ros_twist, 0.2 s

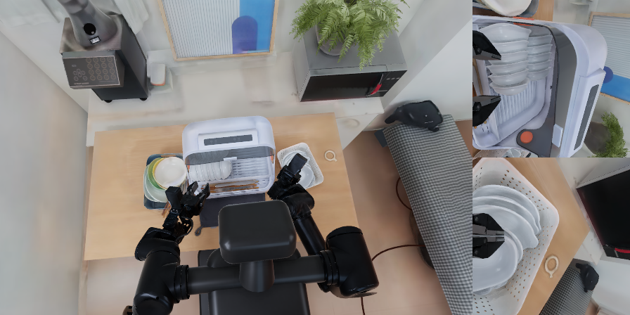R 376 -243 98, 50 -52 -69, -71 -71 2, 2. L 313 156 203, 78 -42 -46, -30 -90 32, 46. Camera 44 30 1294, 32 -2 -95, -9 -100 -2

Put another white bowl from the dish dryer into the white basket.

right_twist: {linear: {x: -0.003, y: 0.002, z: -0.025}, angular: {x: -0.01, y: 0.01, z: -0.02}}
right_gripper: {position: 0.016}
left_twist: {linear: {x: 0.123, y: -0.135, z: -0.128}, angular: {x: -0.45, y: 0.46, z: -0.30}}
left_gripper: {position: 0.020}
